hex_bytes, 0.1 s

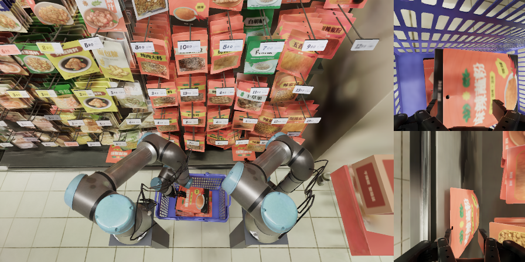R 336 1620 663, -1 41 91, -1 -91 41, 48. L -146 1700 426, 44 89 -5, 89 -45 -11, 88. Camera 1857, -1 87 50, 100 2 0

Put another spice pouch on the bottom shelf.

8008008008008008007267FD81184D7F27FB804011
